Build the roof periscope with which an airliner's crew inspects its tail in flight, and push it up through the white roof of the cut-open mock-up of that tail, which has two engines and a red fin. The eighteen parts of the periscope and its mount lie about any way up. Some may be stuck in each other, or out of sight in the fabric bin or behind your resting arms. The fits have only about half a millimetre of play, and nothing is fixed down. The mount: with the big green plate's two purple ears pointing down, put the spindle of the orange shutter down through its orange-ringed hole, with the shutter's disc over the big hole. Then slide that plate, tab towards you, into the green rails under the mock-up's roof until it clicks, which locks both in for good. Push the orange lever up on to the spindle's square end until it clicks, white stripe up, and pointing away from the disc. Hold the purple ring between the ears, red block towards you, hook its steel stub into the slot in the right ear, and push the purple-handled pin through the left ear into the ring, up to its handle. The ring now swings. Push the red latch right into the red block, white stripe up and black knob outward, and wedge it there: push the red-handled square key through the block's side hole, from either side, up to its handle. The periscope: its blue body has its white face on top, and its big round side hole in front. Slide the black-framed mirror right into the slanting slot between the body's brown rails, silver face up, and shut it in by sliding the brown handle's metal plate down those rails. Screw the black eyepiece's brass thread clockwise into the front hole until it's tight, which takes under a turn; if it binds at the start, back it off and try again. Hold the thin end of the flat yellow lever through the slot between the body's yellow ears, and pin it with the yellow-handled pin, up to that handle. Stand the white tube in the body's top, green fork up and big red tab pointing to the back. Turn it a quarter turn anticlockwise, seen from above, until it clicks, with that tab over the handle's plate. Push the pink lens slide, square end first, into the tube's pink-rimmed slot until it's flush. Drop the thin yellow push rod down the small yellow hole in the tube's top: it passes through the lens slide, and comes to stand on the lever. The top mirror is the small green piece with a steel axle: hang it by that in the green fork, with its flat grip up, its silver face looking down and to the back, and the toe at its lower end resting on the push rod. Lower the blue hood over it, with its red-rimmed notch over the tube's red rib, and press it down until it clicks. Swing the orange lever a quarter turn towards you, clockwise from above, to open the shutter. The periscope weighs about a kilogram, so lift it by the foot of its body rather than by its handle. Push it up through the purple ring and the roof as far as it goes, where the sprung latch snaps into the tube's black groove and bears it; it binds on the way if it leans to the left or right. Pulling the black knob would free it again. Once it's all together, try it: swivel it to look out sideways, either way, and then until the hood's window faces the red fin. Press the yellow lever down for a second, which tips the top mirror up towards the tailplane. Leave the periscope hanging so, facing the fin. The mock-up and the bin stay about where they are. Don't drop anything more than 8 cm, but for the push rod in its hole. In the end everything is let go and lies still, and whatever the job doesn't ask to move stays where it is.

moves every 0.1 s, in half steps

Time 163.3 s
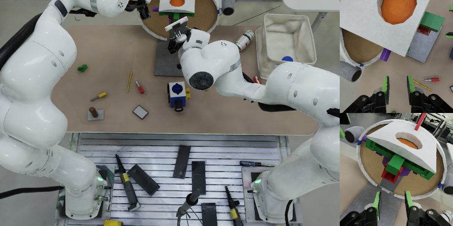C566 R510720434486540591589466529040e606662308 L477710447521592532535523409033e408662320

R557544499503484482500 L492508480511476513500
R559542500500488483500 L493506483510478510500
R531524498500492490500 L495504489505488506500
R533522502499494494500 L498502486505488506500
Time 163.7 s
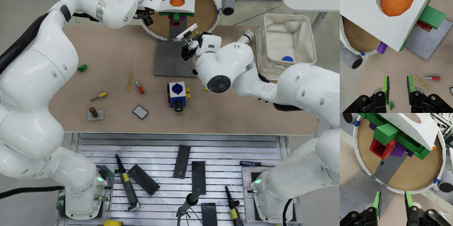C566 R521729434482542589582456537040e610662305 L475711442509591540546532417033e407661314

R543530501497496493500 L491504489507482507500
R564546499494496491500 L495504479510478510500
R540522499496496495500 L497504483507486507500
R536522498497498498500 L491502489507486507500
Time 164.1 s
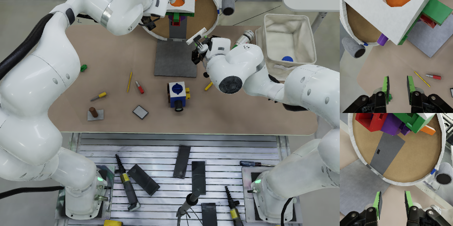C566 R530735434482545587579453540040e611662303 L474711439499589545553539424033e407661311

R546532498495498497500 L493506485507482507500
R566544498493498495500 L493506478510480510500
R541522497 L496502485508488506500
R537522497496502499500 L494504488508486506500
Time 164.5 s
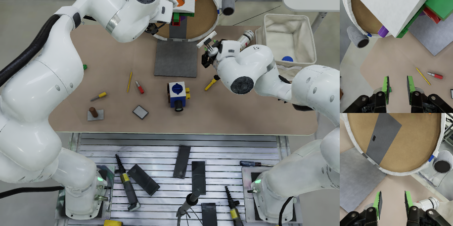C566 R540742433482549585578453543040e613662302 L473712436489586549559546433033e408661309

R543532494493504500500 L490506486508482506500
R565544492491504499500 L493508478510480510500
R541522495 L496504485508486506500
R539522493494502501500 L494504488508486506500
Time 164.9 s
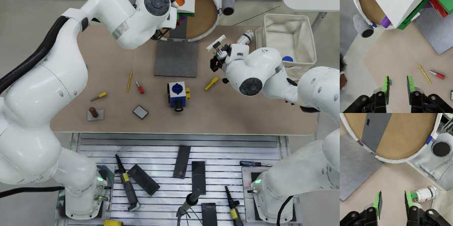C566 R549749432485553583578455543040e615662301 L471713433478582552564553445033e409661307

R546530491492504504500 L490506486511482505500
R565542488489506505500 L491508479511480508500
R540522492494502501500 L496506485508488506500
R534522490494504501500 L493506490508488506500
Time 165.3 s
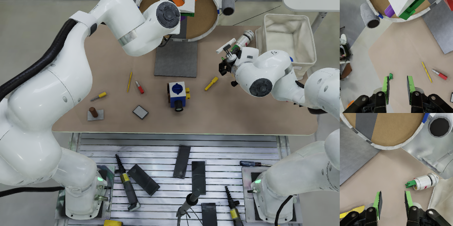C566 R559755430486558580581460543040e617662300 L470714430468577555568559456033e410662305

R544530487492506504500 L491508489511482505500
R564542482488508506500 L492512480514480508500
R541522490494504505500 L498506486509488504500
R536522487494506505500 L493508490509488504500
